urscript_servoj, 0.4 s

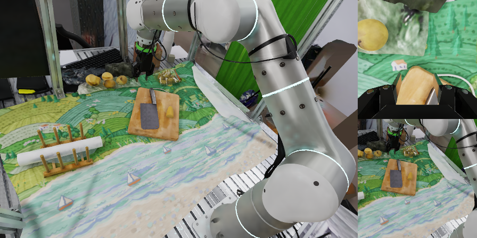R joints 5 -59 -4 57 3 25 6, 817 -66 68, 0 0 -100, -7 -100 0, 53. Camera 33 411 730, 48 -53 -70, -55 -80 23
servoj([0.0865, -1.0317, -0.0661, 0.9930, 0.0557, 0.4295, 0.0969])
rq_move(112)

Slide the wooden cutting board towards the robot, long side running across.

servoj([0.0877, -1.0450, -0.0676, 0.9935, 0.0566, 0.4454, 0.0951])
